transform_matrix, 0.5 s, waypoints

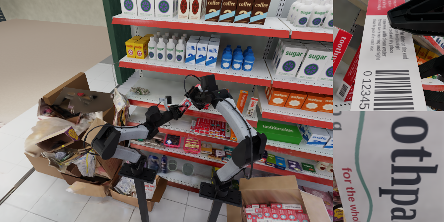R 276 3 375, 61 59 -53, 6 -70 -71, 65. L 256 28 335, 64 -71 29, -74 -49 46, 31. Camera -564 -102 914, 77 22 -60, 27 -96 0
right matrix: 0.789 0.057 0.612 0.276 -0.405 -0.701 0.587 0.003 0.462 -0.711 -0.530 0.375; gripper: 0.065
left matrix: 0.183 -0.743 0.644 0.256 0.515 -0.486 -0.706 0.028 0.838 0.461 0.293 0.335; gripper: 0.031

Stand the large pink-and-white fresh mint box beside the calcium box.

right matrix: 0.787 0.043 0.615 0.278 -0.403 -0.718 0.567 0.004 0.466 -0.694 -0.548 0.363; gripper: 0.037
left matrix: 0.183 -0.743 0.644 0.256 0.514 -0.486 -0.707 0.028 0.838 0.461 0.293 0.335; gripper: 0.024
